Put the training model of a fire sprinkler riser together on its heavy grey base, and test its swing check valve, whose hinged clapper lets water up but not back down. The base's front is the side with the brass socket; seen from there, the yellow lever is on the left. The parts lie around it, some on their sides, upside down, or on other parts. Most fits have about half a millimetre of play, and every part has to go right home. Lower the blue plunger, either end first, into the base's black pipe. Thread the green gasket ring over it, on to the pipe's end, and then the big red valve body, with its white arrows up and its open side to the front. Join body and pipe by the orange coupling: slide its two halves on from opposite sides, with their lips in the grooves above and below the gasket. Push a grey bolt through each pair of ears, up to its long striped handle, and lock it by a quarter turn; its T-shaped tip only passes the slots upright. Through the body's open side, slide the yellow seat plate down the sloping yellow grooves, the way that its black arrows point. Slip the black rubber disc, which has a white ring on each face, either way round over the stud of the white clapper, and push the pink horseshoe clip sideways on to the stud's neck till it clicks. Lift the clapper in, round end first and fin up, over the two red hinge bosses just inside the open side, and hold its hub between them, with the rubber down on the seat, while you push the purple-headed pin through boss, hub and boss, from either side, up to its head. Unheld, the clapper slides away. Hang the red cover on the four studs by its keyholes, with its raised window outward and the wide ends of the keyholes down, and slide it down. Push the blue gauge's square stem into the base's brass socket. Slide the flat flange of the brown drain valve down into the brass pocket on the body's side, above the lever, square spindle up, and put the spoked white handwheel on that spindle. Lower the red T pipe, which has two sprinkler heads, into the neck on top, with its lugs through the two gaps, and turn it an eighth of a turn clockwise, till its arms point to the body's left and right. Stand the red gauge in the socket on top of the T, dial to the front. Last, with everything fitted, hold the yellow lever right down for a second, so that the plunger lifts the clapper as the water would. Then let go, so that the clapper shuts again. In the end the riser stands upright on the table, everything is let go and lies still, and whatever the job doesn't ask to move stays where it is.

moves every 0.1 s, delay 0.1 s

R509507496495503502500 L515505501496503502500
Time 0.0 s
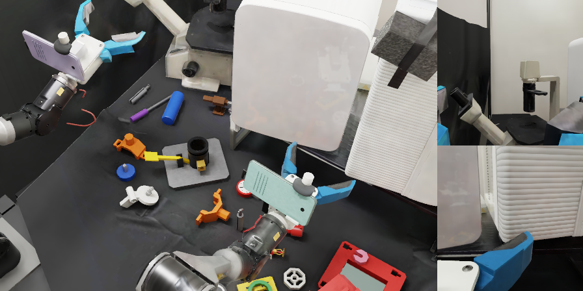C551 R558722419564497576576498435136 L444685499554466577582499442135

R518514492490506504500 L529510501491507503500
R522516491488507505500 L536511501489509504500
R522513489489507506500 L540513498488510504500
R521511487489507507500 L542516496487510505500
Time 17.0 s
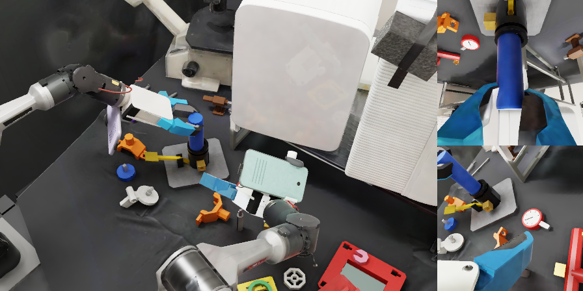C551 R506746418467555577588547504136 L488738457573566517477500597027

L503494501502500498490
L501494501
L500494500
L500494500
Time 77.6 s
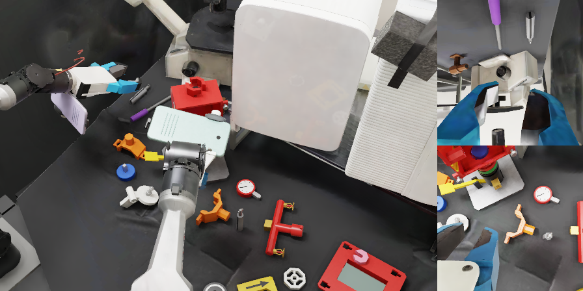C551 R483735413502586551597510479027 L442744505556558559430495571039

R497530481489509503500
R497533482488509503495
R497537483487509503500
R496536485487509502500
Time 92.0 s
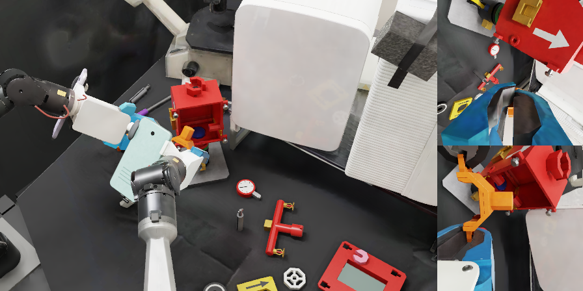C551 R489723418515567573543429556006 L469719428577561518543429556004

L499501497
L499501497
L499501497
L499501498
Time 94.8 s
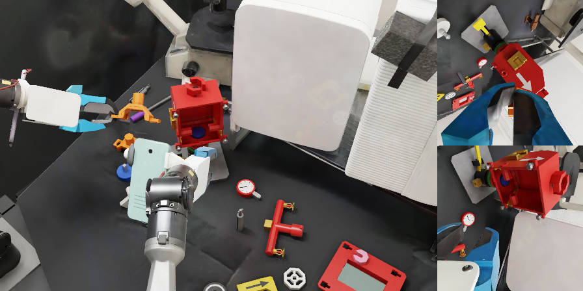C551 R494716411511565575505424565030 L443715442577556532507444582004

R509517512500481485506 L484523520480486493496
R510520514500481485500 L488528518478487494496
R510523515500480486500 L492534516476489495496
R511525516499480486500 L496539514475490496496
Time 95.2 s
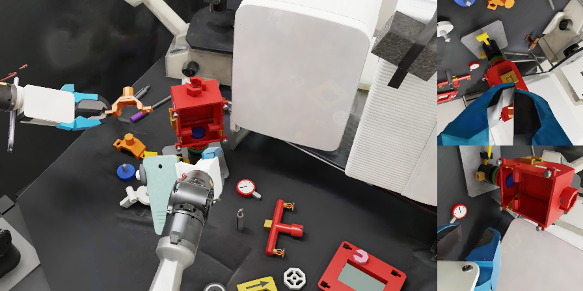C551 R499721415506564577478426563036 L437722449575558533489462592004

R511526517499481486500 L499541511474492496496
R512526518500481485500 L504543507474494497496
R513527518500482485500 L507544504473495498496
R508519512500487491500 L506530501481497499496
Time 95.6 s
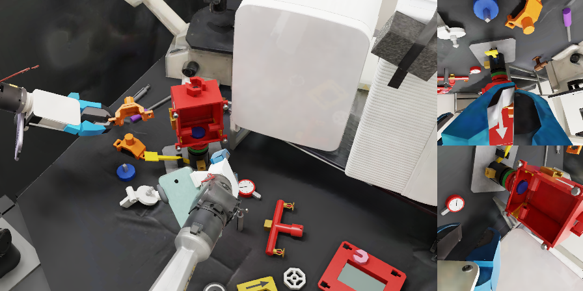C551 R505730420499565576449434556036 L437737454573565522478492597004

R508518511500489492506 L509527506485497499496
R509519512500489492506 L514528512488497500496
R508520512500489492500 L516529514488496501496
R509521512500489492500 L520527519492496501496
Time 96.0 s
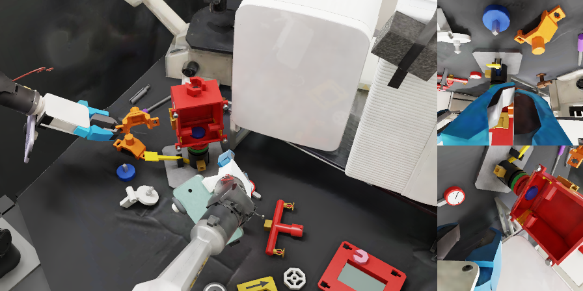C551 R509735424496566575437440549041 L440746456571568516475504597004

R510522512501489493500 L524523523495497502496
R511522513501489492500 L527522527498497502496
R507516510501492494500 L520516521499498502496
R508518510500493494500 L524513516501500502496
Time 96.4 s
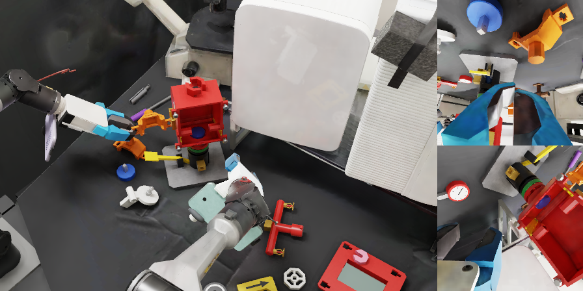C551 R513742427493567574425447540041 L448754463569571515470510595004

R510520512500492494500 L532511513502503502496
R513523514500490493500 L539511513503504502496
R511515512501492494500 L530509510502503502496
R512516513502493494500 L530505506503504501496
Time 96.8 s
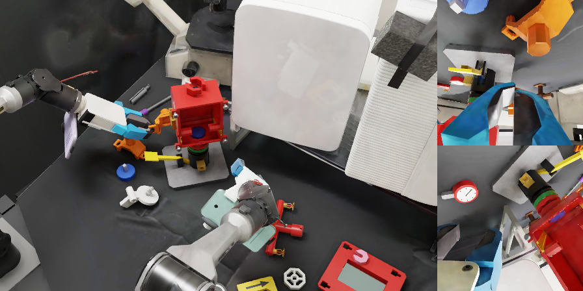C551 R517750430491569572417455532041 L459758467569571515472507596004

R512518514502493495500 L531502503504505501496
R513519514502494495500 L532500501505505501496
R512517512501495496500 L528500500504505501496
R509512511501496497500 L522501500503504500496
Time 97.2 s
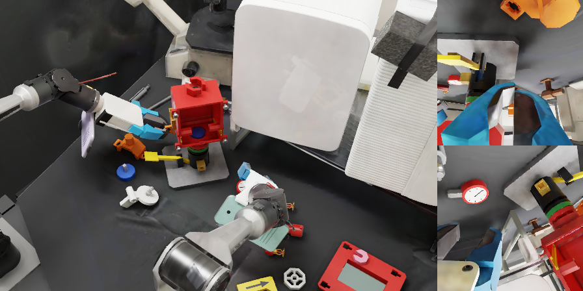C551 R522757434489569571411461525041 L469758467569571514477503597004

R505506508 L513501501502503500496
R502501505 L508502497
R500498503 L507500493
R499497503 L507500491
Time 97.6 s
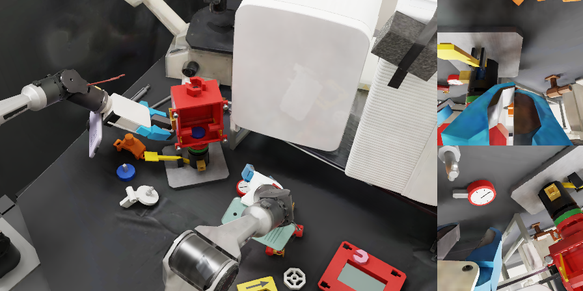C551 R523759435489570571410463522041 L473758467569571514479501598004

R499498503 L505500489
R499498502 L504499489
R499498502 L504497490
L504496491
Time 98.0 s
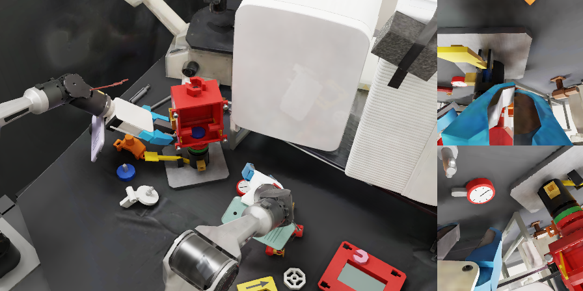C551 R523759436489569572410462523041 L474760463569571514479501598004

L503496494
L502496496
L501496498
L500496498
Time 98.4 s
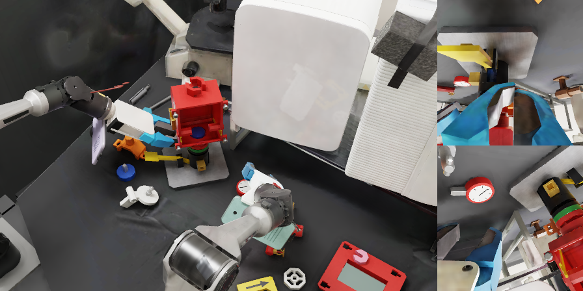C551 R523759436489569572411462523041 L474760462569571514479501598004

L500496498
L501496498
L501497498
L500498499
hold
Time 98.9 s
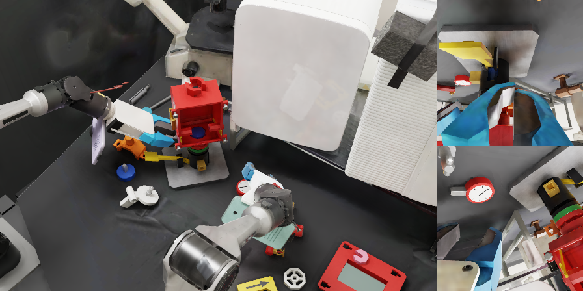C551 R523759436489569572410462523041 L474759462569571514479501598004

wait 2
L499501498499502500496
L499502497498504499496
L499501497498504499496
L500501497499503499496
L501503498
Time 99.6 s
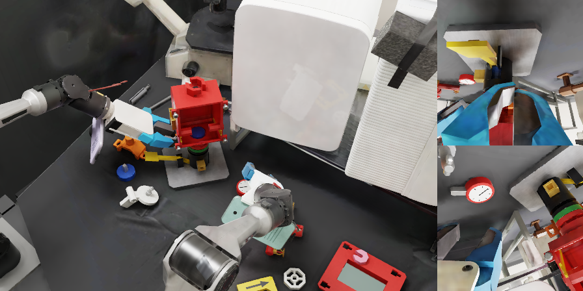C551 R523759436489569572410462523041 L474758460570570511482502598004

L501504497
L501505496
L501505496
L501504496
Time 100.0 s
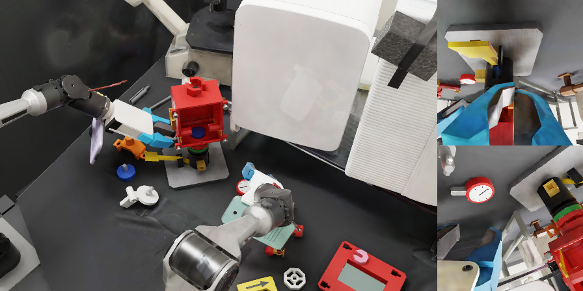C551 R523759436489569572411462523041 L474758460570570511482502598004

L502503495
L502503495
L502504496
L501503496
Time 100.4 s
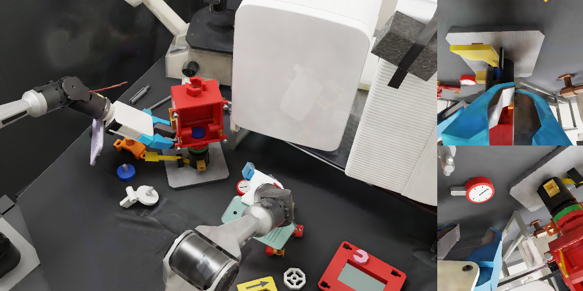C551 R523759436489569572411462523041 L474759460570570511482502598004

L501503496
L501502495
L501500495
L501499496
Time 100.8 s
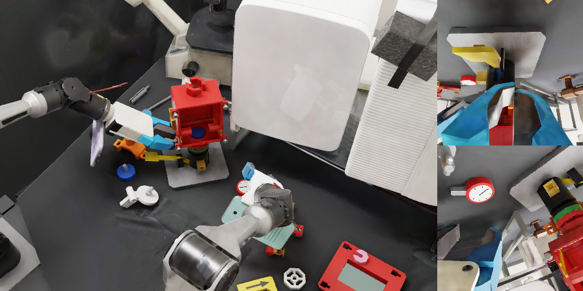C551 R523759436489569572411462523041 L474759459570570511482503598004

L501498497
L501498497
L501498496
L501499496
L501500496
L501500496
L501501497
L502500497
